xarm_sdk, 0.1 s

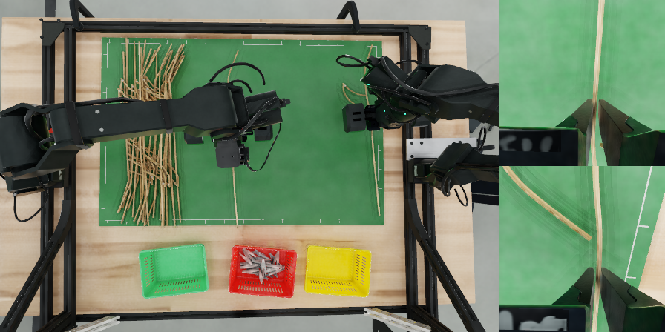R 122 -326 41, -2 -3 -100, 7 -100 3, 4. L 98 25 59, 2 -5 -100, -3 100 -6, 4. Camera 0 0 703, 2 -3 -100, -1 -100 3
right.set_servo_cartesian([121.9, -325.9, 40.7, 178.3, 1.1, 4.1])
right.set_gripper_position(42)
left.set_servo_cartesian([98.4, 24.8, 59.4, -176.8, 0.9, -178.0])
left.set_gripper_position(40)

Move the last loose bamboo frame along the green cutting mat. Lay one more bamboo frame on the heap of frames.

right.set_servo_cartesian([121.9, -325.7, 40.8, 178.4, 1.1, 4.1])
right.set_gripper_position(0)
left.set_servo_cartesian([115.0, 76.8, 79.0, -176.9, 0.9, -178.9])
left.set_gripper_position(0)
